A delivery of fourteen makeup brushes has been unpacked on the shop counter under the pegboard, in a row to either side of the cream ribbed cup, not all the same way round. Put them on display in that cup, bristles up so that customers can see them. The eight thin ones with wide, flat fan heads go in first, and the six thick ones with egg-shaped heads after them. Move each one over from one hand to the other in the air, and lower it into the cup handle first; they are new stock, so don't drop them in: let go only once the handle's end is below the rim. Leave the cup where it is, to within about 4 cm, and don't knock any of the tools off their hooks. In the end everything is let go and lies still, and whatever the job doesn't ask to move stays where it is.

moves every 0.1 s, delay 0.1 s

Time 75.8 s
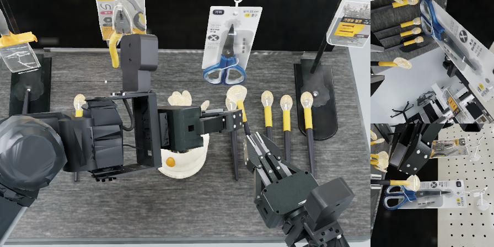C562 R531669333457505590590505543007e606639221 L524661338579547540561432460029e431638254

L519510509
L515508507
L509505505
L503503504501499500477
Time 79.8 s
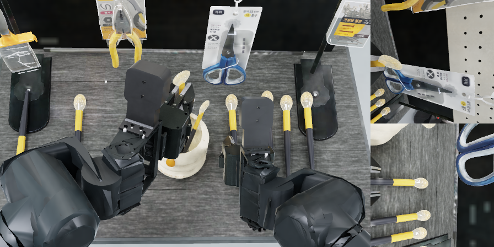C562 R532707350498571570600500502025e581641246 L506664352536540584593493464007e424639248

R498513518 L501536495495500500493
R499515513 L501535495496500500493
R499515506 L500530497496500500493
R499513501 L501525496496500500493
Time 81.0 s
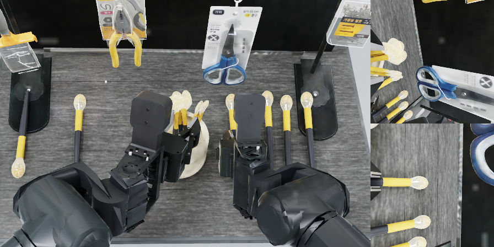C562 R531715357499571571600500501012e573638253 L506683349535548580593491465036e427641245

R500501500
hold
R500493497 L497497493
R501485495 L494495486
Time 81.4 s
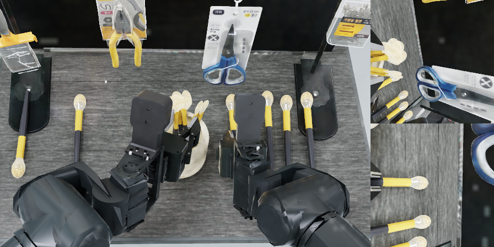C562 R531715356500571570600500501012e575639252 L506683349536548580593490465036e427641245

R503473488504498501490 L492490479499501498500
R505464482507496502490 L492486474497501497500
R506461471514492504490 L500475478492505491500
R506458465521489506490 L510467483487509485500
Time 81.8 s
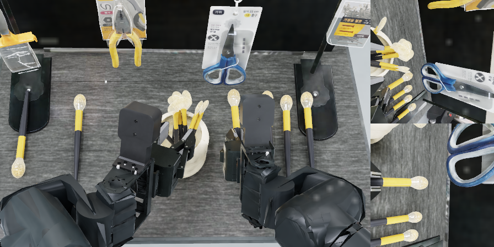C562 R532702351495564576600502505012e585640245 L505679340540550577591484462036e421641242

R503462462523486507490 L515458494485510482500e497494509
R500463467523485507490 L519455499484510481500e505495516
R500463475522487507490 L520460503486509481500
R499465479521488506490 L519469506487508483500
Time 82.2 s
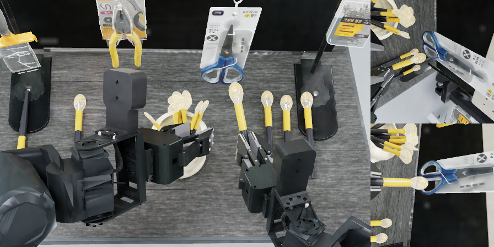C562 R532686341475537590597507524012e602639231 L512666334562553558579456457036e419638244

R498472484517490505490 L519487508489506488500
R500480487513492503490 L519497512493504491500
R501487492509495502490 L515504509495503494500
R501493496505498501490 L511506506497502497500
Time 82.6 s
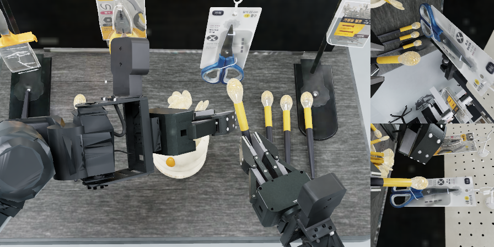C562 R531671334459509591591506541012e607638225 L521659337577547542563434459036e425637252

R500498498 L505503503
hold
hold
hold
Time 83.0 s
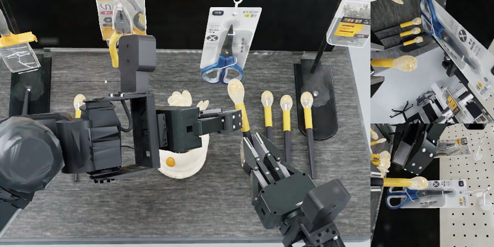C562 R531670333458506591591505542012e607638224 L523660338579546540561432459036e427636254

L505503503500500500493
L510507505500500500493
L516509507500501500494
L518511509
L514507507
